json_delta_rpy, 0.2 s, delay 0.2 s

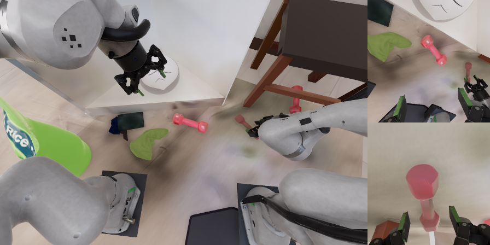R 369 -311 52, 27 27 -92, -71 70 0, 69. L 345 146 418, 5 -20 -98, 70 -69 17, 87. Camera 63 7 824, 36 6 -93, 9 -100 -3

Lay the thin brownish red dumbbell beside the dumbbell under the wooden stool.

{"right": {"position": {"x": 2.7, "y": 3.1, "z": -9.0}, "grip": 0.53}, "left": {"grip": 0.98}}
